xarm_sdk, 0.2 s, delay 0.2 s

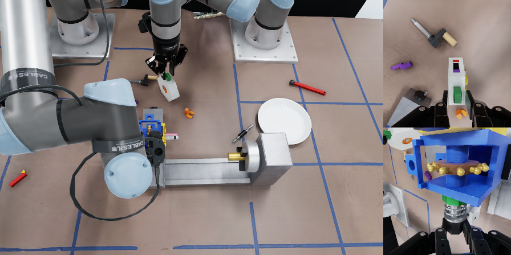R 536 -142 135, -60 -27 -75, 78 2 -63, 27. L 291 -13 118, 0 0 -100, -54 84 0, 28. Camera 869 17 792, -49 6 -87, 2 100 5
right.set_servo_cartesian([536.1, -142.2, 134.8, -140.1, 11.5, 100.9])
right.set_gripper_position(266)
left.set_servo_cartesian([290.8, -13.4, 117.7, -180.0, 0.0, -147.2])
left.set_gripper_position(273)

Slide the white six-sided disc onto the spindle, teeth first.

right.set_servo_cartesian([535.4, -138.9, 136.4, -148.1, 12.6, 99.2])
right.set_gripper_position(2)
left.set_servo_cartesian([290.0, -12.8, 106.0, -180.1, -0.1, -147.2])
left.set_gripper_position(268)
